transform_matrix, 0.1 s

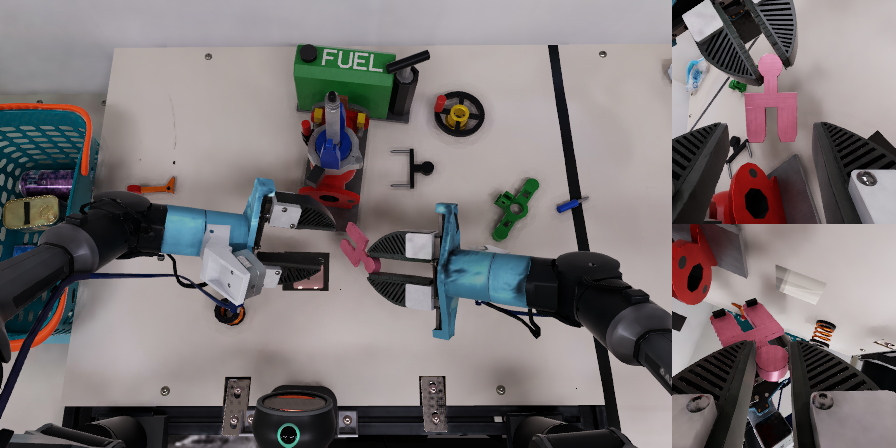R 230 -67 98, 22 83 -52, -93 1 -38, 21. L 258 12 101, 0 -91 -42, -63 32 -70, 57. Camera 106 -15 709, 28 1 -96, 0 -100 -1
right matrix: 0.311 -0.925 0.218 0.230 -0.560 0.007 0.829 -0.067 -0.768 -0.379 -0.516 0.098; gripper: 0.021
left matrix: -0.775 -0.632 -0.002 0.258 -0.262 0.324 -0.909 0.012 0.576 -0.704 -0.417 0.101; gripper: 0.057

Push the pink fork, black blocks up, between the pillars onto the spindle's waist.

right matrix: 0.349 -0.907 0.237 0.231 -0.585 -0.014 0.811 -0.071 -0.732 -0.422 -0.535 0.102; gripper: 0.000
left matrix: -0.758 -0.649 0.055 0.258 -0.310 0.285 -0.907 0.015 0.573 -0.705 -0.418 0.105; gripper: 0.058
